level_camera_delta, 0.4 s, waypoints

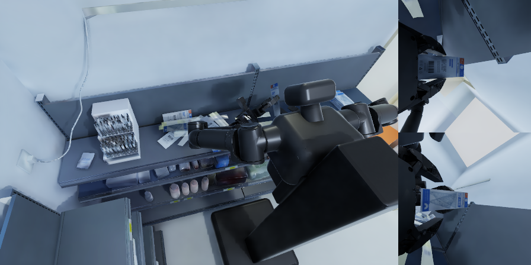R 488 859 850, -82 -43 37, -14 78 60, 103. L 446 826 884, 79 -24 57, 19 -79 -58, 75. Camera 1027, 0 80 60, 100 0 0

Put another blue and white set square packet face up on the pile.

R471500494499501501500 L500500500500500500487
